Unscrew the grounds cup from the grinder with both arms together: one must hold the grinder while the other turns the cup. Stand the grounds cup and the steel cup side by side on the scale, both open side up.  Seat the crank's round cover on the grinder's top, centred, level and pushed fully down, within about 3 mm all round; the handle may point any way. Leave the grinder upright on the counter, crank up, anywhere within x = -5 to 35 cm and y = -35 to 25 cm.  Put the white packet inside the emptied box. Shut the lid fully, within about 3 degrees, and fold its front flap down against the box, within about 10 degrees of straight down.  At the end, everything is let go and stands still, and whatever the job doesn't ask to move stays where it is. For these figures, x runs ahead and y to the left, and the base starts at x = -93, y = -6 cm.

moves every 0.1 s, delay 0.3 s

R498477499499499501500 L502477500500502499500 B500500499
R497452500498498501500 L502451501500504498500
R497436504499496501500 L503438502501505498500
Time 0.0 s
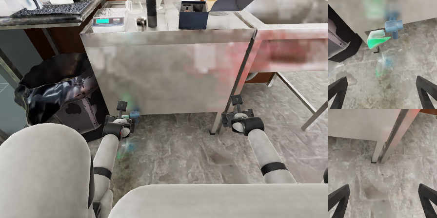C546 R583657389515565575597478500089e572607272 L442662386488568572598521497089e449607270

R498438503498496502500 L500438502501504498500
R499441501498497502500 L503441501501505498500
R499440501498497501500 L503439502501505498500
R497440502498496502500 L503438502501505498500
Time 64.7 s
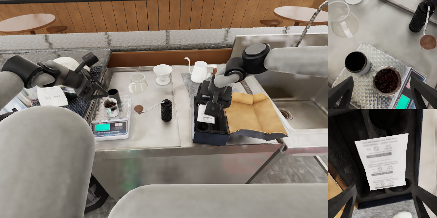C546 R545612364493598517407487535071e599528292 L440598374557571540558500418074e410552265

R510487496498510513495 L514499496500503499494
R508488497499509511495 L528499491501506499494
R506488496499508510495 L537499488501508499500
R503491498499505506495 L521501493500504499500
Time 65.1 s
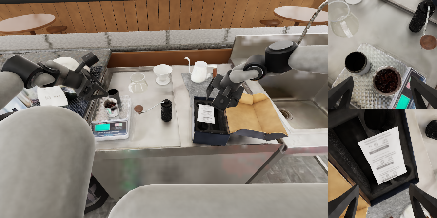C546 R549606362474595517420469551062e606525285 L444598373559571539555500417070e410552265

R505492498499505506495 L520500494500504499494
R505491495499506509495 L528499491500505499494
R509490493499508510495 L537500488500507499500
R507493495500505506495 L521499494500504499500
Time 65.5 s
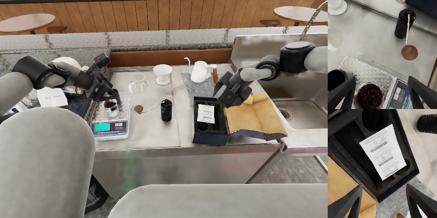C546 R550603361466592518428462558054e609523281 L455598369563570534548499412063e410553265

R506495494500505506495 L520498496501504500493
R506494490499506509495 L527498493501506500493
R510495487498507510495 L537498489501508499500
R509497492498505506495 L521498494501504500500
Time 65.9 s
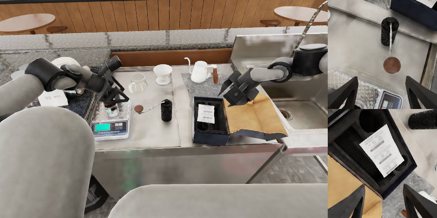C546 R553601360459588522437455563047e611522277 L464598366566570529542498409058e410554266

R506497489499504507495 L521497495501504500494
R506495485499505510495 L528498493501506500494
R512497481498507510495 L537497489501508499500
R509498489498505506495 L522496495501504499500
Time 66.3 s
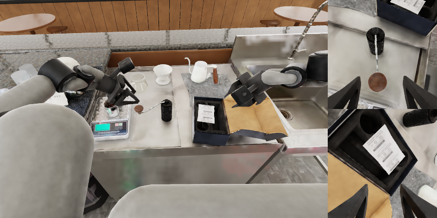C546 R556599356450583525449449569038e614520271 L476598362569569523533498406050e412556267

R506497489499504506495 L521496496501504499494
R506495486499505509495 L528498492500506499494
R512497481498507511500 L537498489500508499500
R509498488499504507500 L523496494501505499500
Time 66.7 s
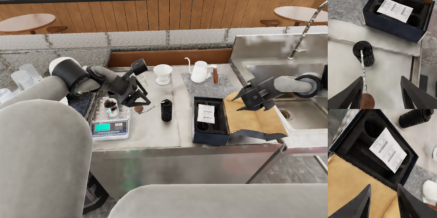C546 R560599352445579528459446573032e615519266 L485598359571568519527499404046e414559270

R507497489499504506500 L522495494501505499493
R507495487499506509500 L528497492501506500493
R511496482498507511500 L537497488501508499500
R508498488499504506500 L523495494501505499500e505498509
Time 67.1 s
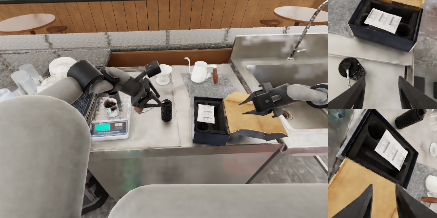C546 R564598346438572532473443577029e616517260 L498598355573567512518498402037e417562274

R508497488499505507495 L521498494501505499495e506497509
R509494485499507511495 L527500492501506499495
R512497482498507510495 L530501491501506499500
R514497482499508511495 L528506489501506499500
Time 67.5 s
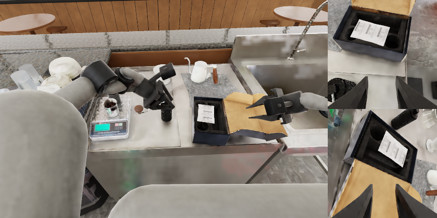C546 R568598341433565537487441580025e617516256 L509598351575566505508498400032e420564277

R516494481499510514495 L526512489501506499500
R513498484498507509500 L519510491500505499500
R515497485498508509495 L519512491500505499500
R516494482499510513495 L522517488501506500500
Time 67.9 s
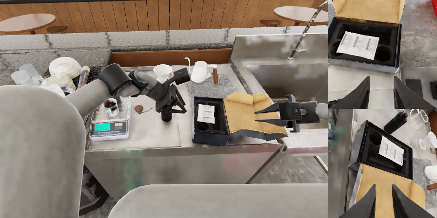C546 R572597334428555542504442582019e617515252 L519601346576565500500499400031e423566280

R515498485499507509500 L518513488500505499500e507503504
R516499485498508509500 L518512489500505499500e507504504
R516495484499510513500 L520517489500505500500
R513499486499507509500 L517511491500504499500
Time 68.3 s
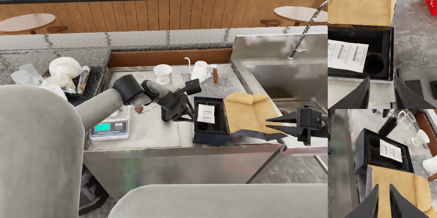C546 R578597327426547549520447582014e617514249 L527607341576564493492498400031e427570282

R513507490498508509495 L509510496
R512508492499510513495 L503516500501501500500
R511522495498511515500 L502521499
R507531499498511516500 L502520498
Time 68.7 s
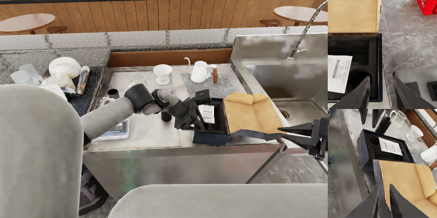C546 R583596322426536557538451579011e617516249 L533612338576564489487499401031e430572283

R502535505498510516500 L501513500
R500535506498509515500 L501508500
R500523506500507510500 L502503499
R500521505500506509500 L501503499
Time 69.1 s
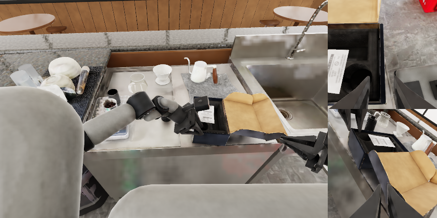C546 R587609321431524568559464572008e619527255 L532619338575565489487498401031e431574282

R503521506500506510500e502531503 L501504500
R502521506499506509500e502531500 L501505500
R497518497497503507500 L501503499
R496513497499501505500 L501503499500500500494
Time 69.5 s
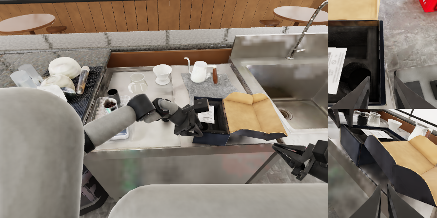C546 R590618325436515576571472565008e619540260 L532620338576565489487498401031e431575282

R497508503501501504500 L501502499500500500494
R500506505 L500503499
R498505502 L500502499
R498504503 L500502499500500500475
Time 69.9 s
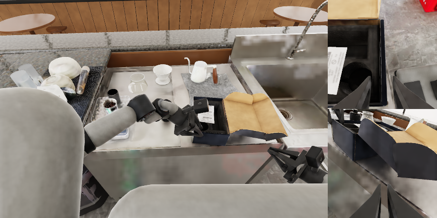C546 R589625325439512578575479562008e619548260 L533621338576564489487499401025e431575282

R498504503 L500502499500499500475
R497504503e501508496 L500502499500499500490
R497503502e501508495 L501502499500500500495
R497503498 L501502499500500500494
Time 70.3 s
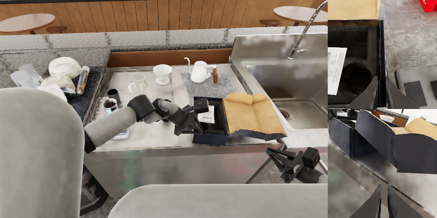C546 R588628325439512578576480562008e619552260 L533621338576564489487499401006e432575282

R498503496 L500502499500500500495
R498499500 L500502499
R498498500 L500502499
R499498500 L500502499
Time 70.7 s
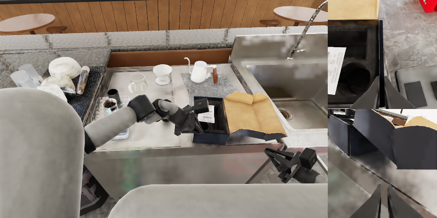C546 R588630326439511579576479561008e619554259 L533621338576564489487499401006e432576282

R499498501
R499498501 L500502499
R499498500
R499498500
R499498500
R499498501
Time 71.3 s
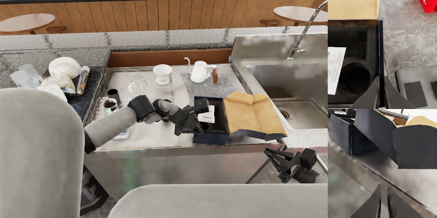C546 R588630326439511579576480562008e619554260 L533621338576564489487500401006e432576282

R499498501
R499498501
R492499509500500501500 L499500500
R485501518 L499499501
R479500522501499502492
R480498524502499502492 L499499502
R484497522 L499499502
R485496519 L499499502
